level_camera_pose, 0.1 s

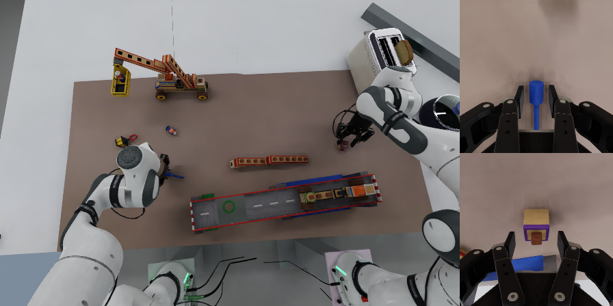R 517 893 253, -9 87 -48, 98 0 -19, 58. L -268 912 122, 1 100 0, 22 0 97, 34. Camera 934, 1 97 23, 100 -1 0
R629723313491587452598500481058 L433728281501600500522500597034

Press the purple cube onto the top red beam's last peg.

R629725314491587451598500481058
